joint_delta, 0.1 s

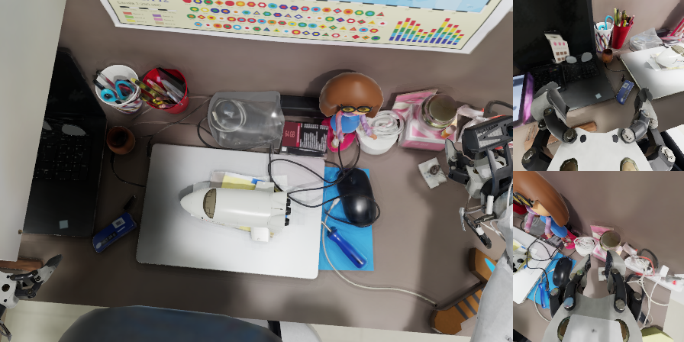R joints -77 -58 115 -108 -38 -31 70, 486 -383 202, 78 35 -52, 41 -91 1, 27. L joints 146 -83 -123 -131 66 -33 4, 255 351 150, 94 -23 -26, -25 -97 -2, 120. Camera 203 -59 1029, 23 2 -97, 9 -100 0

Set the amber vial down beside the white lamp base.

R538551455571512489501498
